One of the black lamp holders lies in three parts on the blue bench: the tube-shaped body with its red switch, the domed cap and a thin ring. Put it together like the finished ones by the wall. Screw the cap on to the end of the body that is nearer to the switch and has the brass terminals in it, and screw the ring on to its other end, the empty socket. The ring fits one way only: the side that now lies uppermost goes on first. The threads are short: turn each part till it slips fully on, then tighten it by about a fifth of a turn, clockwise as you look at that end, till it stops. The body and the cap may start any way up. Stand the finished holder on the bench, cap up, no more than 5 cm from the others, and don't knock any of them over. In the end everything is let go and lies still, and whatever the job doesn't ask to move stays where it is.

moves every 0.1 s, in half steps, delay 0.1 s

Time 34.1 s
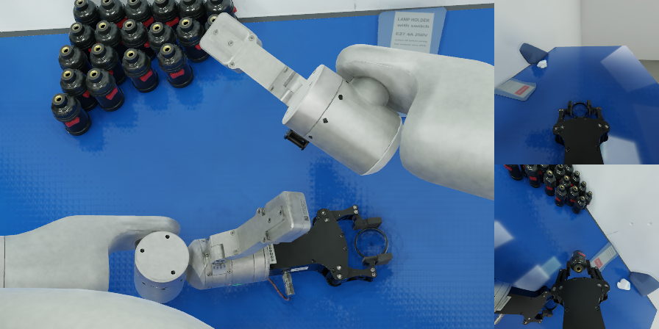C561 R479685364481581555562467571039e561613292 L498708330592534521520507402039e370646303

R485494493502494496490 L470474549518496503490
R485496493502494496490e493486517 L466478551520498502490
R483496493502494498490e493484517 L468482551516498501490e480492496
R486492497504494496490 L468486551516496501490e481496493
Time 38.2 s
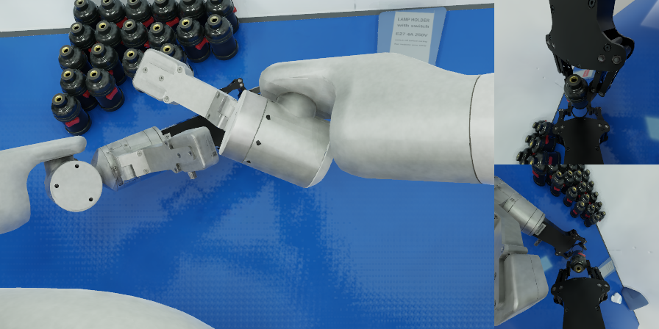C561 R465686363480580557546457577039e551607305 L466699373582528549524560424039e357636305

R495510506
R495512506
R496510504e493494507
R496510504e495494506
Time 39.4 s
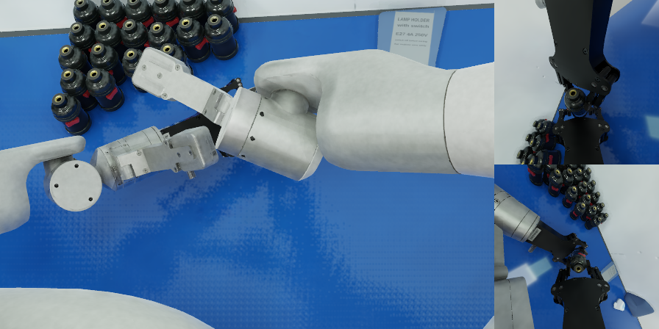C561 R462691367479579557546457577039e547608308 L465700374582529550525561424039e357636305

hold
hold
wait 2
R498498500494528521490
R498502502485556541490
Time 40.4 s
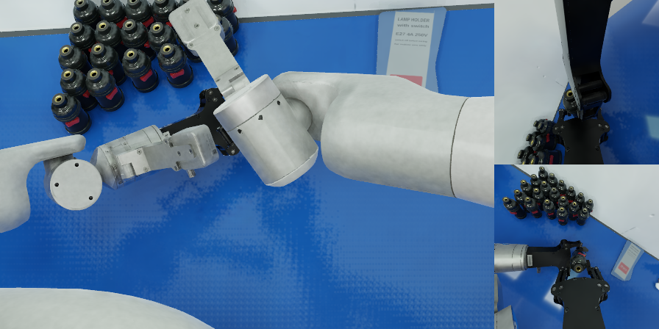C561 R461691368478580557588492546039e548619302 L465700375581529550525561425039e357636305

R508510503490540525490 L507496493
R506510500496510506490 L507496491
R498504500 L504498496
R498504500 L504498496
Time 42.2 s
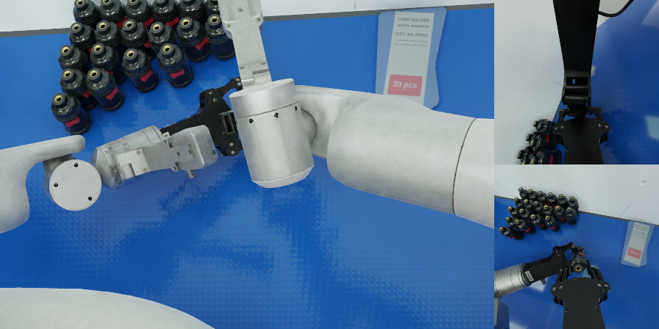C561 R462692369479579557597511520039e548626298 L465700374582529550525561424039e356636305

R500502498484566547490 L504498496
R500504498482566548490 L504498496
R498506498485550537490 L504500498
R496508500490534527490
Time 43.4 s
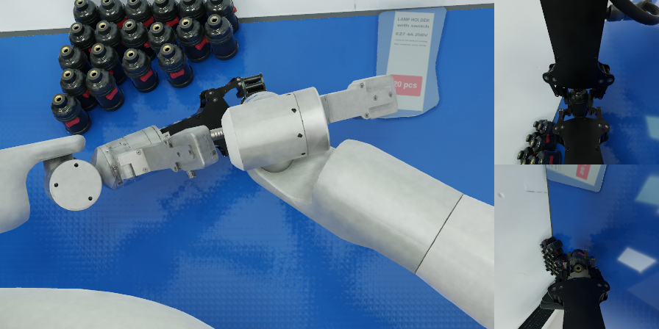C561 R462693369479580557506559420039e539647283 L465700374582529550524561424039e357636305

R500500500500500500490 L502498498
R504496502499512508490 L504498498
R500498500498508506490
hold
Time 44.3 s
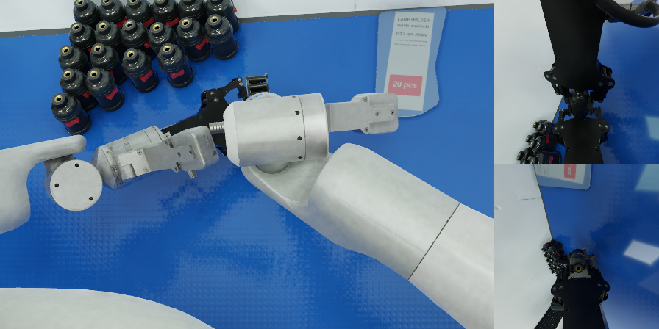C561 R463693369479580557497557418039e537650281 L465699374582528549525561424039e357636305

R498500500492532523490
R500500500500500500490
R500500500500500500490
R502498502498506504490
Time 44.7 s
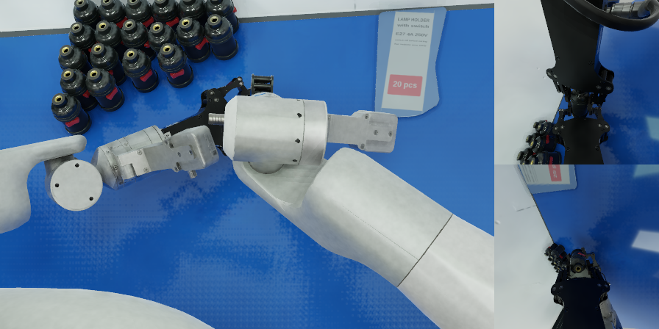C561 R462693369480580556483554417039e534652279 L465699374582528549525561424039e357636305

hold
hold
hold
R500500502502500500520
R500500502502500500520
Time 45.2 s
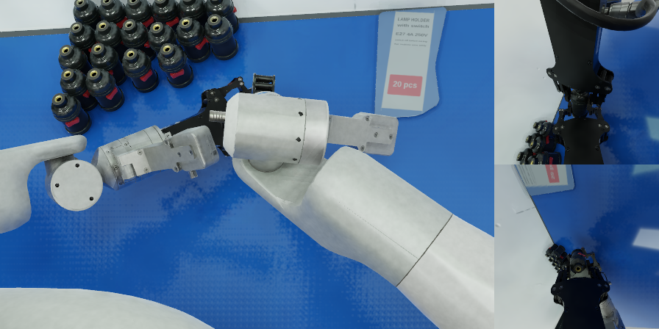C561 R463692369480580556480553418039e533653279 L466699374582528549525561424039e357636305

R500500500500500500517
L492504505
L492504505
L492504505
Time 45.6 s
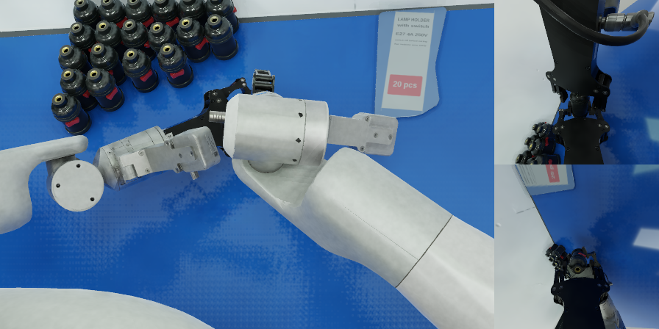C561 R463692369480580557480553418057e533653279 L467699373583528549524560424039e357636305

L494502502
R503486490 L496502502
R507472481
R512454471 L489514509498498500490
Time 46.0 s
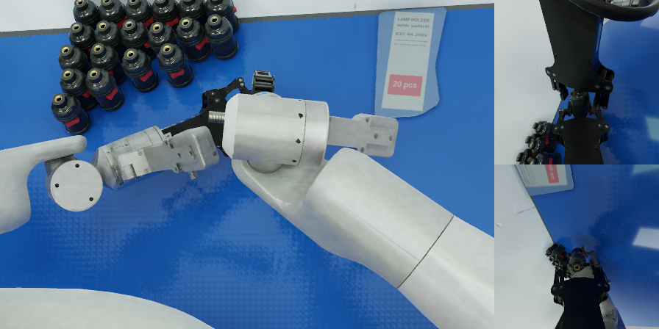C561 R463691368479580556480553417057e534652278 L466699373582528549524560424039e357636305

R515446463e517498485 L479526518496494498490
R512462475e505506482 L485520513
R506472475 L468508501494492496490
R508466471 L444502497487486493490
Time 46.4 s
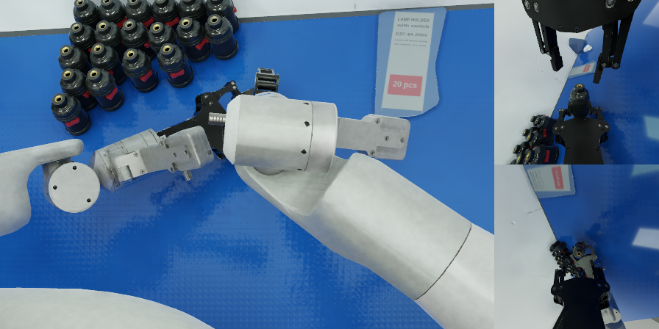C561 R465682362480580556480553418057e537651277 L462703375581529551527558423039e356637304

R512458473 L428504498485484491490
R507476485 L431496496487484491490
R504492496 L429496494487484491490
L429496492487484491490e460494457
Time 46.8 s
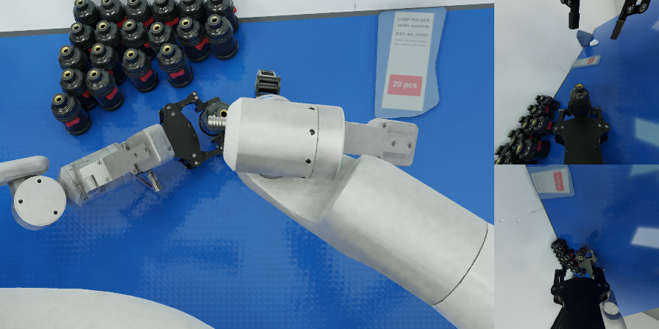C561 R466676358479580557480553418057e540649277 L448705374577531556538548421039e349635298

L429496492487484489490e462494455
L429494492487484489490
L429496492487484491490
L429494494487484491490
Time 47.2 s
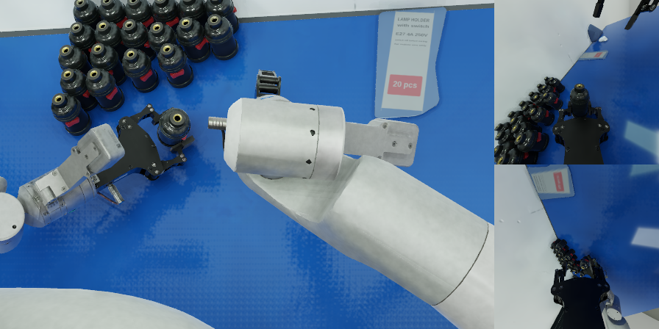C561 R467676358480580557480553418057e541649277 L433705372572532562550538422039e341632291

L429494492489484489490
L429494494489484489490
L429498492489484489490
L429496494489484489490e477486464
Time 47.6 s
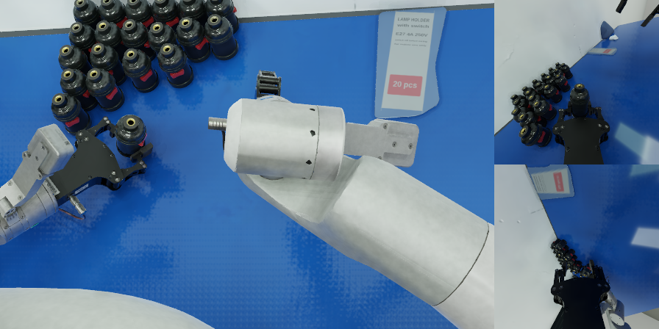C561 R467676358480580557480553418057e541649277 L419705369567533567562526426039e336628285

L429498494489484489490e479486466
L429498496491482489490
L434502497491484489490
L440502499491486489490
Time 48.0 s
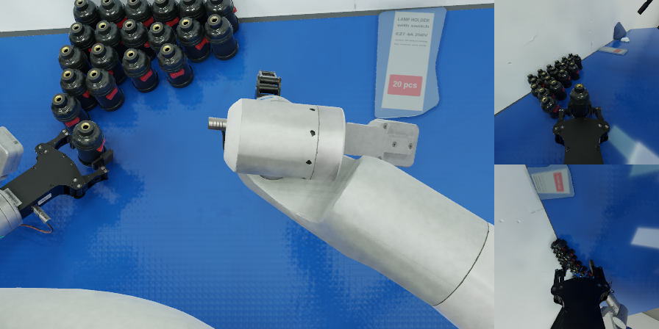C561 R467676358480580557480553418057e541649277 L404706368561533572572515432039e332625279

L456500502493488493490
L466502505496490494490
L473504508498492494490
L473506508498492494490
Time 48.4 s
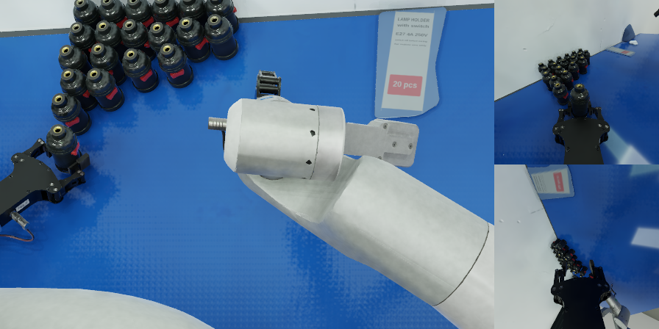C561 R467676358480580557480553418057e541649277 L396707367557534575578507438039e330623277

L479504508498492494490
L487502507498494496490
L489500507500496496490
L489498507500496496490
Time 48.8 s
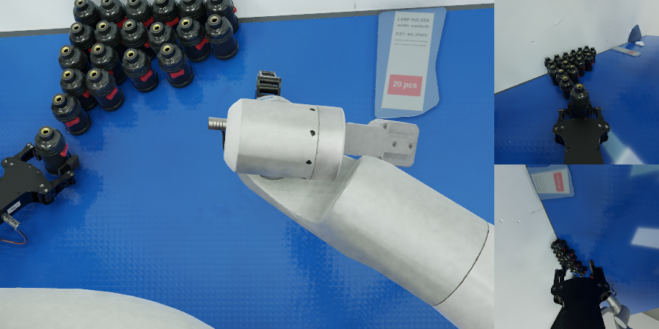C561 R467676358480580557480553418057e541649277 L391709368554535576581503441039e330624277

L489500507500496496490
L491498509500496496490
L493498509
L498496506
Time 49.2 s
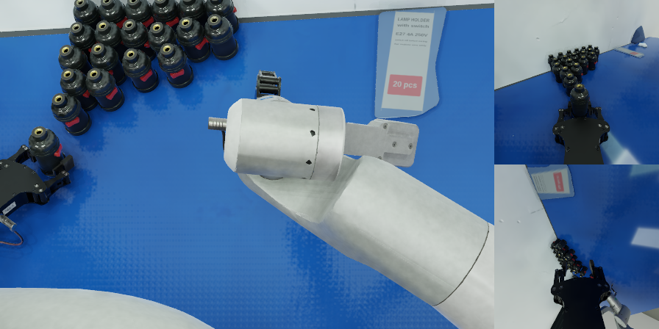C561 R467676358480580557480553418057e541649277 L389710368553535577582501443039e330624277

L500494506
L500494506
L500494506
L500496504
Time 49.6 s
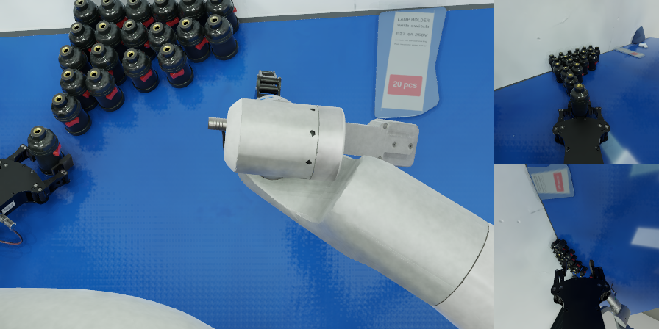C561 R467676358480580557480553418057e541649277 L389710369553534578582501443039e330624277

hold
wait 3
L496502498
L492504495
L489506493
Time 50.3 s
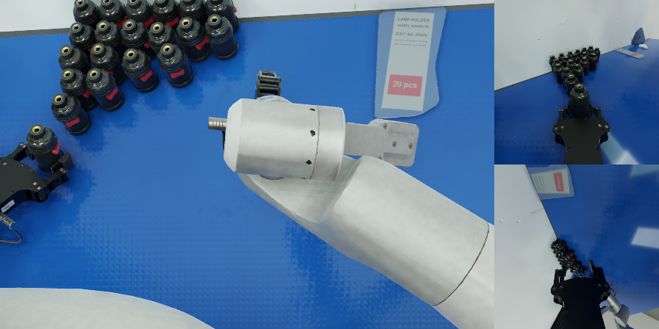C561 R467676358480580557480553418057e541649277 L388709369553534578582501443039e331624276

L492504495
L492504495
L489504493
L485506493
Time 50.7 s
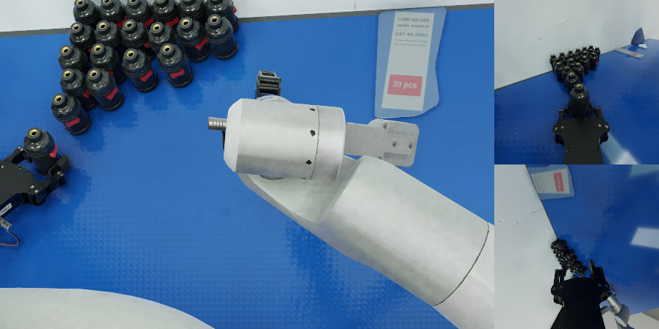C561 R467676358480580557480553418057e541649277 L387710368553533578582500443039e330624276

L490506495
L489506493
L489506491
L485508491
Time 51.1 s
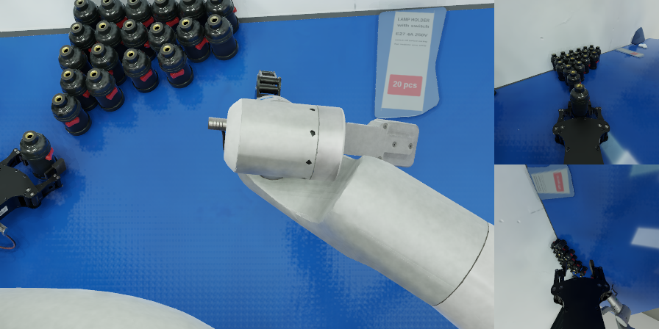C561 R467676358480580557480553418057e541649277 L386710367553533578582500443039e330624276

L489506493
L489506493
L489506491
L485508489
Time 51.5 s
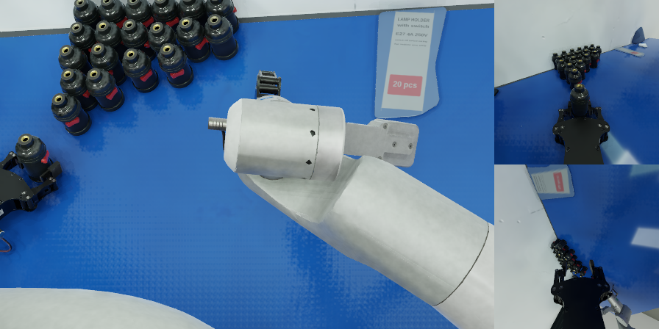C561 R467676358480580557480553418057e541649277 L384711366553533578583500444039e330624275

L489508491
L494510495
L498512496
L502514496
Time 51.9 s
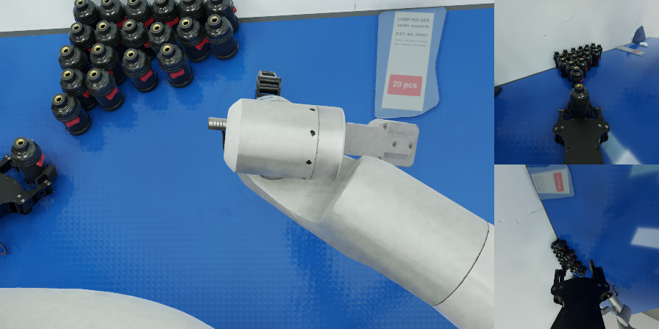C561 R467676358480580557480553418057e541649277 L382712366553533578583501444039e330624275

L502514494
L500500500500500500490
hold
hold
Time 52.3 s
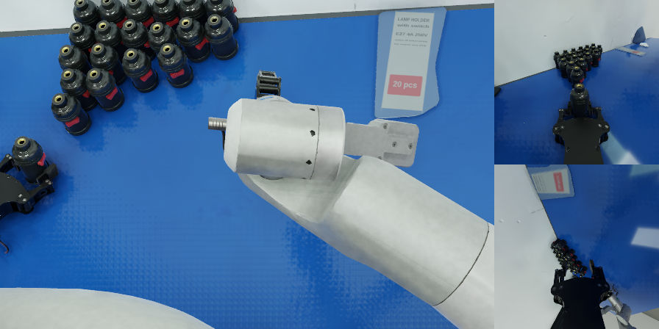C561 R467676357480580557480553418057e541649277 L382712366553532578583501444039e331625275

hold
hold
L500502498500500500516
L500502500500500500516
L500502498500500500514
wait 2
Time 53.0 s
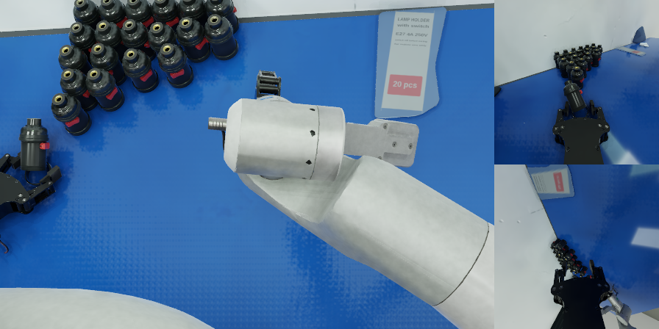C561 R467676357480580557480553418057e541649277 L382712366553532578583501444053e331625275

hold
hold
L493498489
L486496477
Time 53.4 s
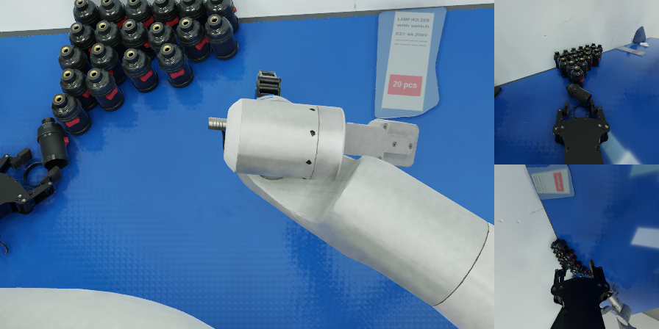C561 R467676357480580557480553418057e541649277 L382712366553532579583501444053e330625275

L475490462
L468484452
L466478449
L468472450
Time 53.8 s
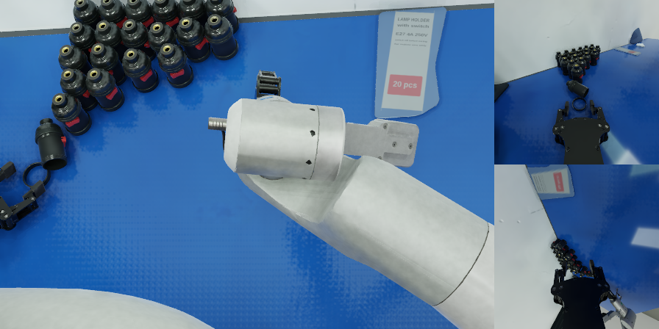C561 R467676357480580557480553418057e541649277 L377709359553532579583501444053e328620272

L470464454
L471462458
L484478475
L495494490
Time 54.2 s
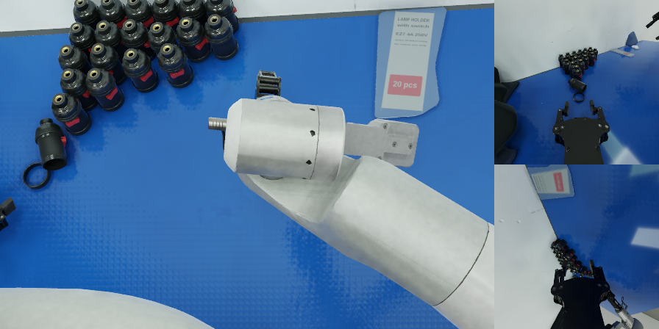C561 R467676357480580557480553418057e541649277 L371703351553532579583501444053e324611269

hold
hold
hold
R510500499502492494500 L504492502494496500505
R520500498503486490500 L506482505486492501505
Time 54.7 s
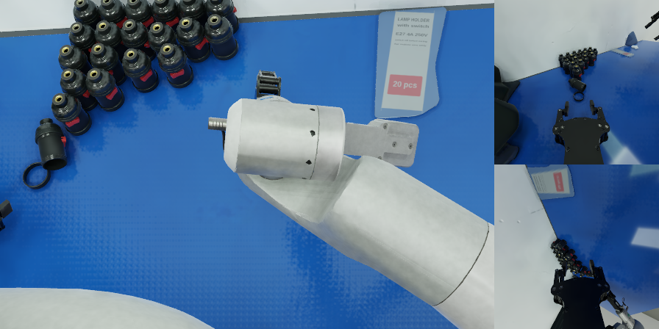C561 R467676357480580556481553418057e541649277 L371702350552533579583501444054e324609268

R516500499510460471500 L513474511480486502500
R508500499516436455500 L517470517478480504500
R506498504522426446500 L524470520476478504500
R506496505522426446500e548426542 L526472522476478502500
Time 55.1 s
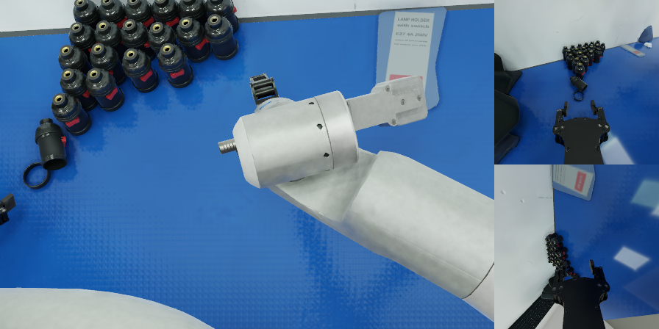C561 R468677357479580556523560423057e548642280 L373700351541548578589494456058e322601267

R506496505520426446500e542422545 L526474524478478502500
R509492511522428446500 L526478524480478504500
R507492509522426446500 L526480524480478504500
R504496506520426446500 L530480524482478501500
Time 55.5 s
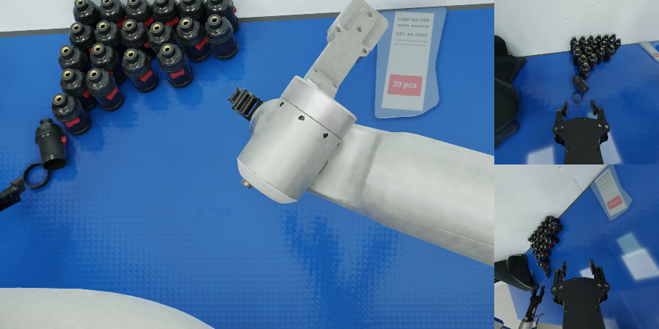C561 R469677356479580556579547461057e555629287 L376698354526563573596491474058e322598267

R505496508522428446500e515438531 L530484524482476501500
R504496506520428448500e513438531 L530488524482476503500
R507492507520426446500 L530488528484476503500
R505492508522426446500 L532490527484474503500
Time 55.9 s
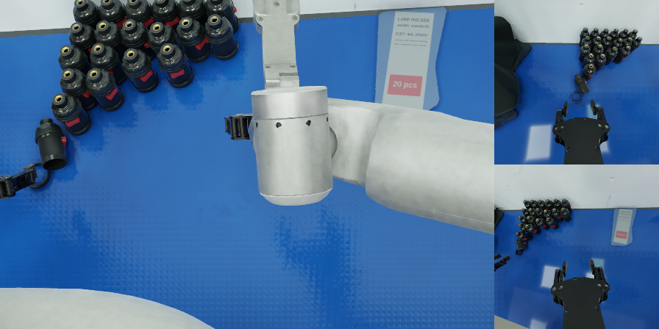C561 R469677356480580556598513517057e558619292 L380697356510575566600492494058e323604271

R502496506512458471500 L530494528486474505500
R502498504503490492500 L530496526488478503500
L520496520492486501500
L512498519496490502500
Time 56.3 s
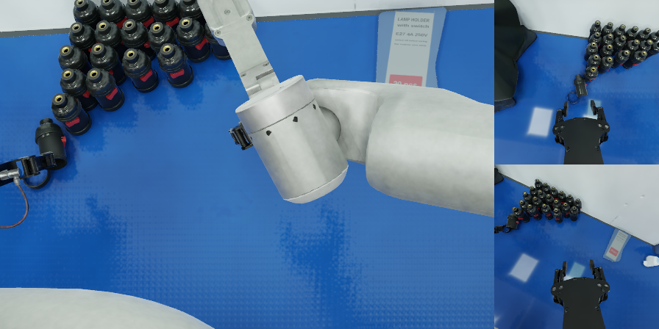C561 R470676357480580557591493541057e558614294 L385698359496582557599496513058e327615278

L505502518496490502500e517534515
L509504515496490500500
L507506511496488502500
L509506511496490502500
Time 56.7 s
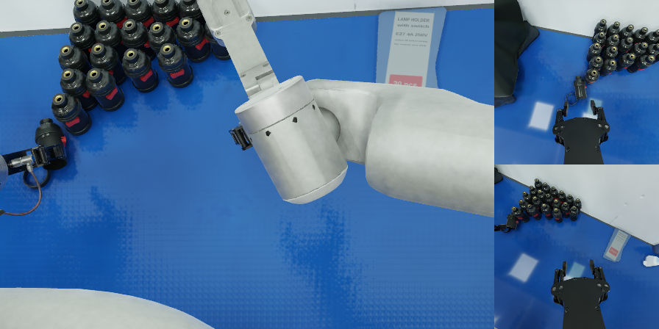C561 R470676357480580557591493541057e558614295 L386699361490584553598499520058e330621281

L509504515496492500500
Re500490504 L503500512
Re500490504 L503494510
L500494506
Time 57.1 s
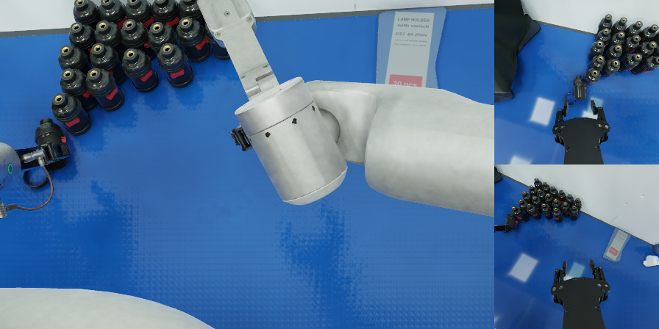C561 R470677357480580557591493541057e558614295 L387701362487586550597501524058e333625284

L500494506
L500494506
L500494506
L500496504
